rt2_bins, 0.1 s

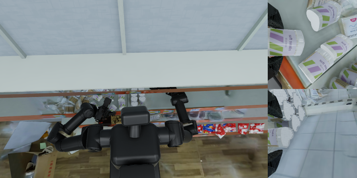R 574 -181 88, 63 74 -26, 75 -66 -5, 73. L 332 188 10, 43 -25 -86, -52 -86 -1, 58. Camera -191 16 1289, 50 -3 -87, -5 -100 0

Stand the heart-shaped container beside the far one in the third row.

0 117 136 135 127 130 125 55 126 127 136 128 129 128 142
